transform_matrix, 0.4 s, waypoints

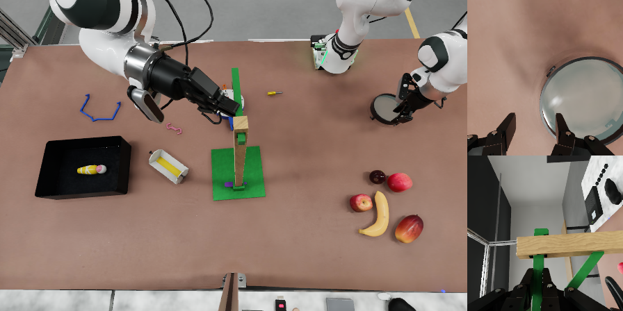R 584 15 554, 48 87 -4, -5 -2 -100, 14. L 343 705 95, 0 0 -100, -92 38 0, 51. Camera 819 26 939, -33 -2 -94, 0 100 -2
right matrix: 0.874 -0.053 0.483 0.584 -0.485 -0.018 0.874 0.015 -0.037 -0.998 -0.041 0.554; gripper: 0.014
left matrix: -0.382 -0.924 -0.003 0.343 -0.924 0.382 0.003 0.705 -0.001 0.004 -1.000 0.095; gripper: 0.051

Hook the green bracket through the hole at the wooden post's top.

right matrix: 0.871 -0.013 0.492 0.581 -0.492 -0.018 0.870 0.015 -0.002 -1.000 -0.022 0.549; gripper: 0.000
left matrix: -0.382 -0.924 -0.003 0.343 -0.924 0.382 0.003 0.705 -0.002 0.004 -1.000 0.095; gripper: 0.050
